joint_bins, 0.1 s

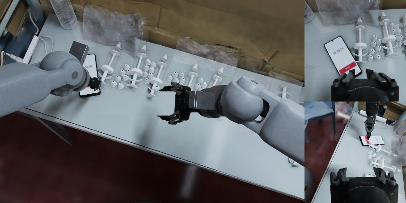R joints -144 -28 101 116 52 -27 -34, 440 -76 176, 25 61 -75, 96 -8 25, 72. L joints 126 61 -64 -97 -148 31 -23, 545 136 82, 29 -11 -95, -36 -93 0, 29. Camera 145 -50 1063, 32 0 -95, -1 -100 0

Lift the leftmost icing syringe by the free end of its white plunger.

130 127 127 128 128 128 128 177 129 129 128 129 128 128 128 70
